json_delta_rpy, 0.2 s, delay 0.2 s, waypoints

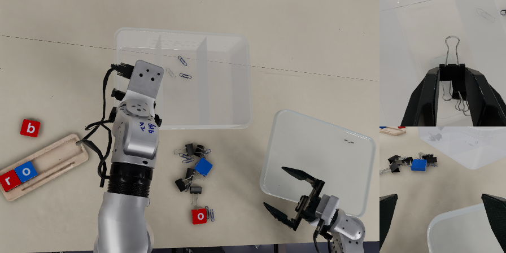R 242 -148 56, 51 84 -20, 85 -52 1, 82. L 427 141 48, 51 -17 -84, -29 -96 3, 24. Camera 293 208 700, 11 -25 -96, 0 -97 25

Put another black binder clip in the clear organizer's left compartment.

{"right": {"position": {"x": 0.1, "y": -0.1, "z": 0.0}}, "left": {"position": {"x": 2.2, "y": -2.6, "z": 1.6}, "rotation": {"roll": 1.5, "pitch": -0.5, "yaw": -0.5}, "grip": 0.37}}
